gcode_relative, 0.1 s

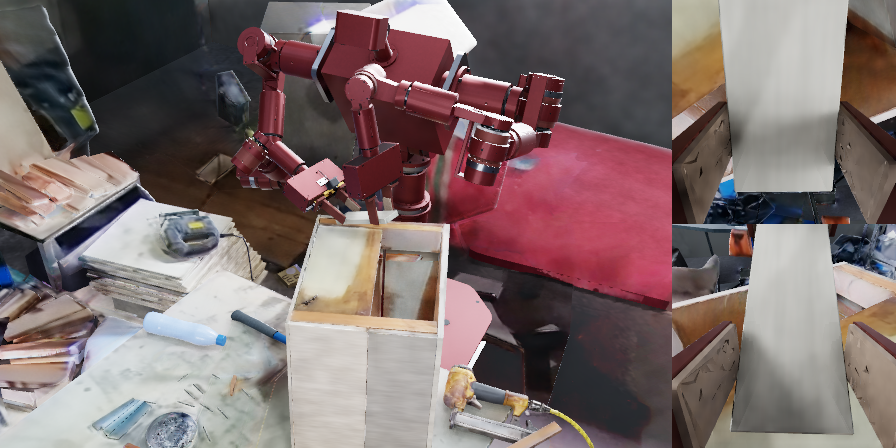R 380 74 482, 21 92 -34, 98 -22 0, 44. L 401 168 520, 7 25 -97, -97 23 -1, 44. Camera 1680 739 1450, -73 -39 -56, -47 88 0

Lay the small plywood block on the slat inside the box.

T1 G91 G1 X0.9 Y-1.2 Z-2.1 A0.2 B-0.3 C0.6 S4.6
T2 G91 G1 X0.0 Y0.0 Z0.0 A0.0 B-0.2 C0.0 S0.0
